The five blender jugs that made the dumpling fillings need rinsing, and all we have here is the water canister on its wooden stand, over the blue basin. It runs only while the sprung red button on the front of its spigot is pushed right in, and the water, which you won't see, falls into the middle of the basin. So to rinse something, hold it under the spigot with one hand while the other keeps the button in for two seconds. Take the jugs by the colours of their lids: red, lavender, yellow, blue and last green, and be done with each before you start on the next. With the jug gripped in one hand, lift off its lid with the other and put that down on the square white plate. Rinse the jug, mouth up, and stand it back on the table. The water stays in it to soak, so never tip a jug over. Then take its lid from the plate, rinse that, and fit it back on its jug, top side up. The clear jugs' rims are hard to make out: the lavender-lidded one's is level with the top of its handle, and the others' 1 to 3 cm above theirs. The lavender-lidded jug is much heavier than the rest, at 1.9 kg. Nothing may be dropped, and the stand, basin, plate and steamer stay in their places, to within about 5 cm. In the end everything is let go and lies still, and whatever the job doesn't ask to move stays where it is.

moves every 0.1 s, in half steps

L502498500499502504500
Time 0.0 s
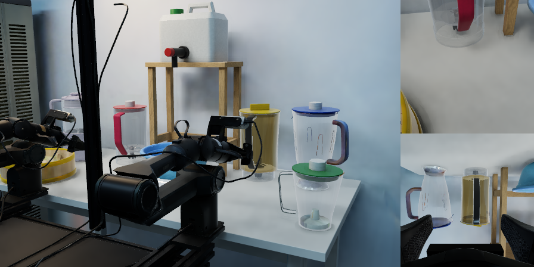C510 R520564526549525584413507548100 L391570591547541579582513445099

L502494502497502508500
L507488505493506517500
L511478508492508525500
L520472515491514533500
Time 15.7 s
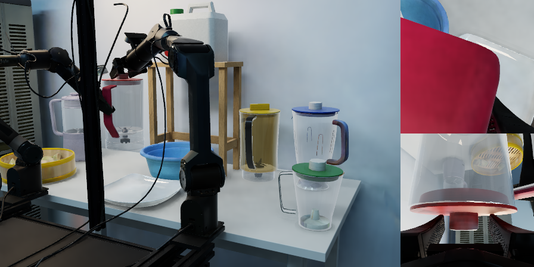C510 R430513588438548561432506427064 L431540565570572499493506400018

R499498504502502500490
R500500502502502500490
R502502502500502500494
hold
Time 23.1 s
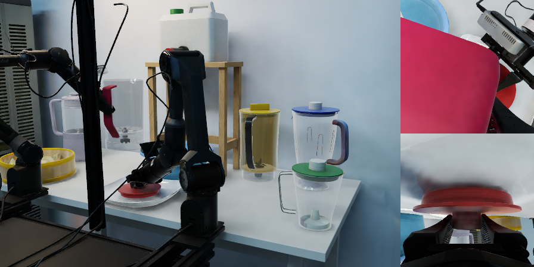C510 R447594555449551569422505438040 L431540565570572499493506400018

R501508504506502501490
R504506503
R504504501
R506504499
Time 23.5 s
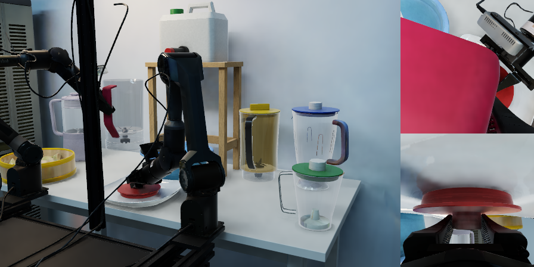C510 R446595555449549570421506439040 L431540565570572499493506400018

R507504497
R507504497
R507504497
R505504497
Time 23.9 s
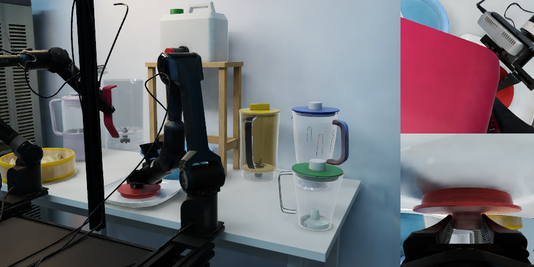C510 R446595555449549571421506439040 L431540565570572499493506400018

R505504497
R504504499
hold
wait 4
R500502498500498500526 L511498506
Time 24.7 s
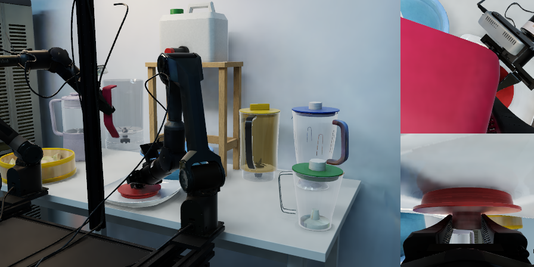C510 R447595555449549571421507439041 L431540565570572499493506400018

R500502498500498500526 L523496510498502500490
R500502498500500500522 L547494522500506500490
R495494503502500502505 L566492529500512498490
R498484502 L582492535503514496490
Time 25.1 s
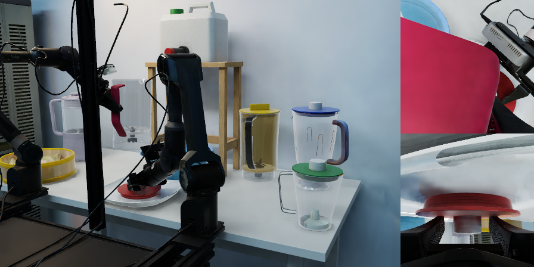C510 R447596554449550570421507439065 L438540568568573495489504401018

R498478500 L585494538503512494490
R500474498 L582490535505512495490
R503468496 L582492535505512495490
R503466492 L584496533503512496490
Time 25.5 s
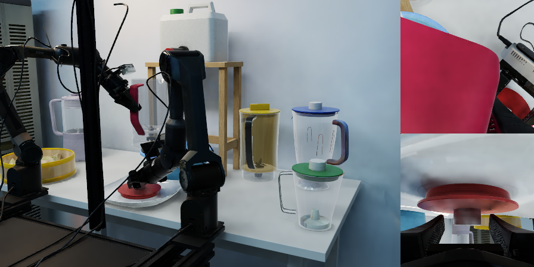C510 R448593554449550570422508438065 L451540575568573491482504402018

R505464493 L578498531503510496490
R505450493499502504488 L577500528503510496490
R507434491497502506488 L577502528503510494490
R505418497495506507483 L559500521503508494490
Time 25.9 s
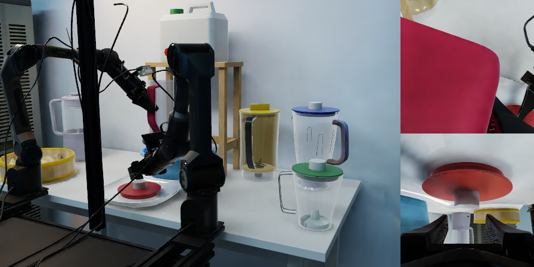C510 R449586552449550570421506438052 L464542580568573487477504403018

R502410502495508507489 L543498513503506496490
R499414508497508508495 L527494506
R499412508496512510490 L516492501
R499406504496514510490 L507494497
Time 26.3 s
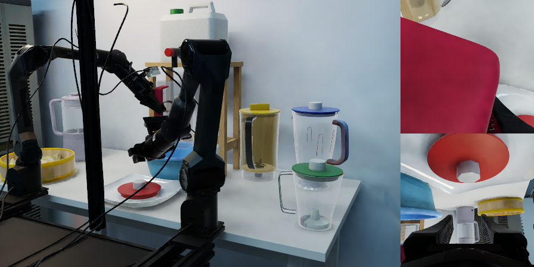C510 R450573553452551572418502443037 L469542582568572486476504403018

R499402504496514510494 L501494496
R504400501494516511489 L501494494
R507400497494518513490 L501494494
R511398496494520513495 L501494494
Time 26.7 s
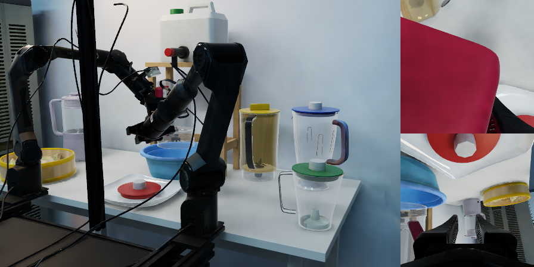C510 R451559553457551574413497451025 L469542582568572486475504403018

R509420497496516512500 L501494496
R509420493496516514490 L500494498
R510414489498516514490 L500494500
R512400488498518516494 L500496500
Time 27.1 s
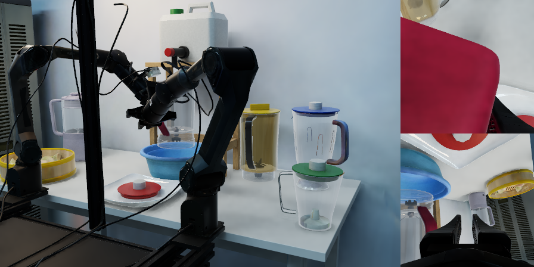C510 R452547553461552576409492460016 L469542582568572486475504403018

R511418492500516514500 L500496500
R514418490500516512492 L500496500
R516414488500516514493 L500496500
R520400487501518516500
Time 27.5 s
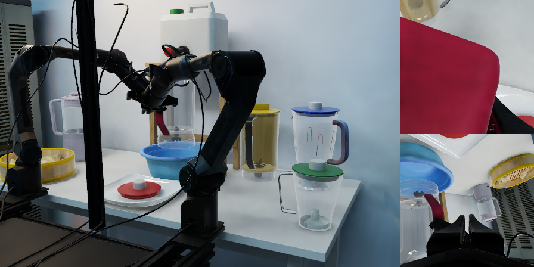C510 R454535552466551579406486468006 L469542582568572486475505403018

R516418488502514514500
R518418491504516515494
R522412491504518515494
R526400492505520517500
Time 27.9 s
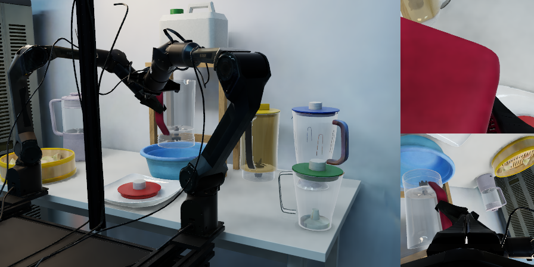C510 R457523551470549582405481477000 L469542582568572486475505403018

R522418491504516515500
R520418501506518513500
R521414509506520511500
R522404518508524513500
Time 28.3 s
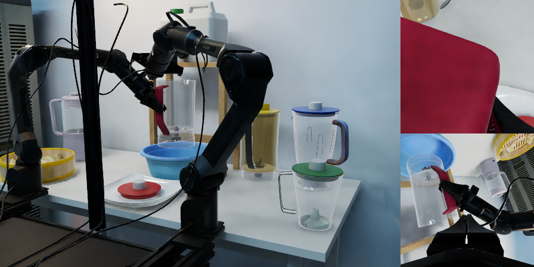C510 R460509552475544586404475486000 L469542582568572486475505403018

R516426515507518509500
R509442534506518501500
R506446552509522493500
R506440566510524489500
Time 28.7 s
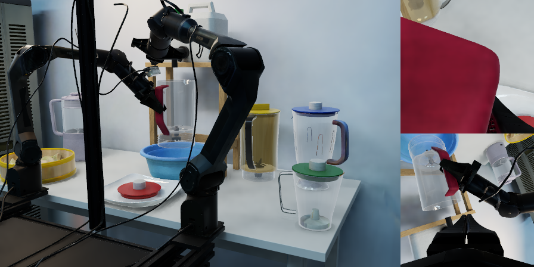C510 R462500558485541590403476495000 L469542582568572486475505403018

R507454546509518493500
R506466552508516487500
R506470564509516481500
R505470572510518477500
